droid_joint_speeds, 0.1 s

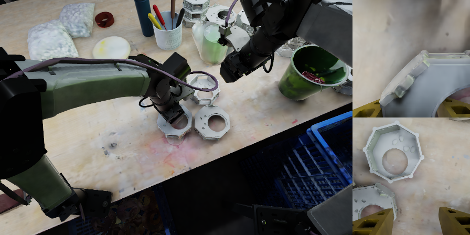R joints 24 111 101 -64 -4 -15, 391 -124 160, 23 18 -96, 64 -77 1, 45. L joints -38 113 76 -43 2 6, 307 63 30, 11 -13 -99, -70 -72 1, 46. Camera 56 2 554, 40 7 -91, 9 -99 -3

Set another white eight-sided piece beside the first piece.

[0.00, 0.00, 0.00, 0.00, 0.00, 0.00, 0.53, 0.00, 0.00, -0.02, 0.00, 0.01, -0.01, 0.98]
